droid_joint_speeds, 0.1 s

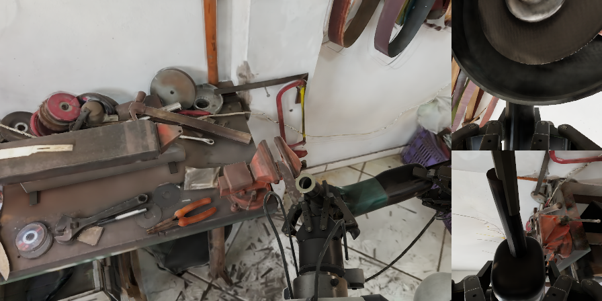R joints -35 3 -29 -158 64 88 -77, 323 -435 224, 63 76 -13, -2 -16 -99, 70. L joints 55 -14 -136 -137 108 110 -1, 308 -186 301, 96 -30 0, 26 84 -48, 33. Camera -5 65 926, 58 -13 -81, -21 -98 0

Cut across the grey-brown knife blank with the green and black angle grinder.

[-0.03, 0.26, 0.06, 0.08, 0.07, -0.04, -0.13, 0.64, 0.04, -0.23, -0.06, 0.09, -0.09, -0.01, -0.07, 1.00]
